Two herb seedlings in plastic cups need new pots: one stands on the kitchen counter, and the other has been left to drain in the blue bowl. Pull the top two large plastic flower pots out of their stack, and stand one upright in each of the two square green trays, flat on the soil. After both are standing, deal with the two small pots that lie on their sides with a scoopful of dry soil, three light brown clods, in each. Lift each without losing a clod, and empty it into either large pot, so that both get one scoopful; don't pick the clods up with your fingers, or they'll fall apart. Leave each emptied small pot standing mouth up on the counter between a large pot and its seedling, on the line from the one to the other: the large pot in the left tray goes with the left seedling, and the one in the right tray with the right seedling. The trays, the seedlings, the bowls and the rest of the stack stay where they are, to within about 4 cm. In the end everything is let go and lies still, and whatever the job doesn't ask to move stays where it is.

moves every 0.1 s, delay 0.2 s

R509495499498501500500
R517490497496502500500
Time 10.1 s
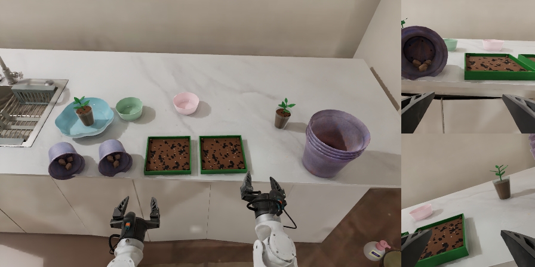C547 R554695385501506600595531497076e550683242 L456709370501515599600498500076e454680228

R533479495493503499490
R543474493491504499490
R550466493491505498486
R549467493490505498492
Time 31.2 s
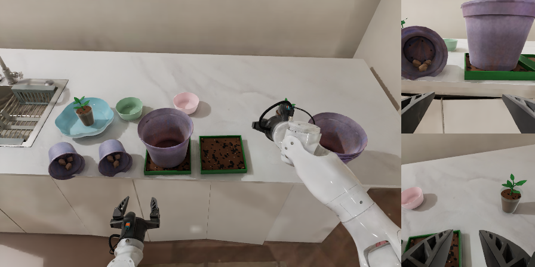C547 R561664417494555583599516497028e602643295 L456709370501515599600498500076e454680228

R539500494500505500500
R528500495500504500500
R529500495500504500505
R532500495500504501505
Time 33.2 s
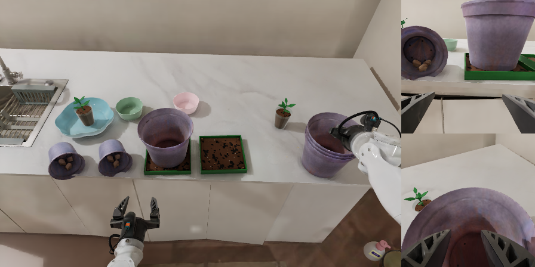C547 R622664407516555582595516472033e617632276 L456709370501515599600498500076e454680228

R530499495500504500500e501501497
R523499496500503500500e500503498
R517502497500502501500
R508504498
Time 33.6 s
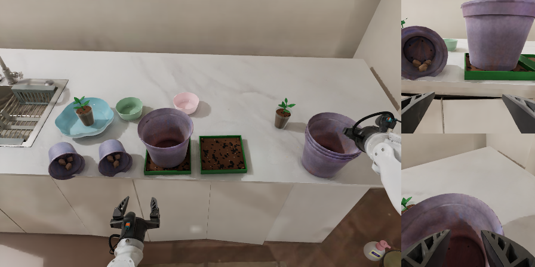C547 R632663406519555581593515468033e618631274 L456709370501515599600498500076e454680228

R508500499500502500505
R509499499500502500505
R510499499
R508498500
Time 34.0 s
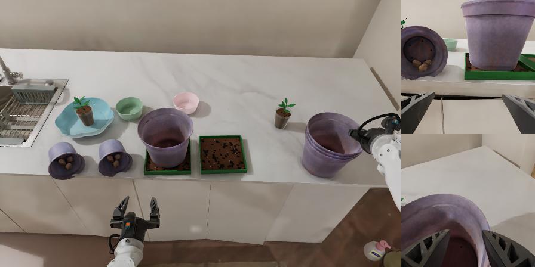C547 R636665405521555581593515466035e618632274 L456709370501515599600498500076e454680228

R508498499
R508498499501501500500
R508498499
R504499500
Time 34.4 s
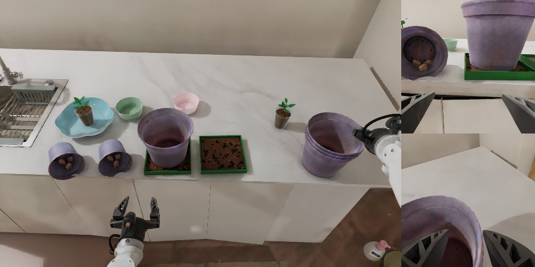C547 R639665405521555581592516465037e618631274 L456709370501515599600498500076e454680228

R502499500
hold
hold
hold
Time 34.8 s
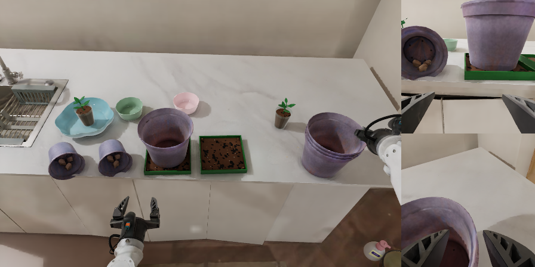C547 R640665405522555581592515464037e618631274 L456709370501515599600498500076e454680228

hold
R502506503
R504512506
R501512505
R499510505500500501493
R500509505500500501493
R500510504499500500495
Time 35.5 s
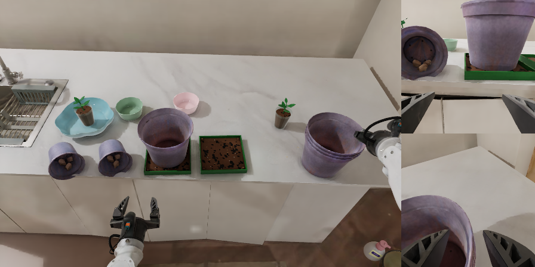C547 R642668406522555581592515464036e617633275 L456709370501515599600498500076e454680228

R499508504
R498505503
R499506502
R499507503
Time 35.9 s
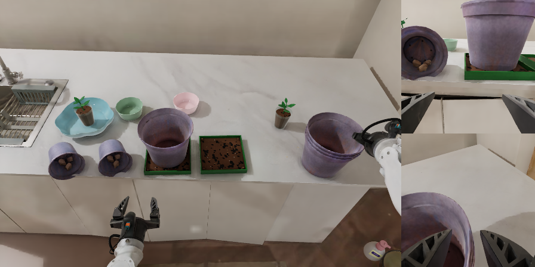C547 R643671407522555580592515464031e616634277 L456709370501515599600498500076e454680228

R499508503
R498505502500500501469
R499502501501500501469
R499500501501500500482
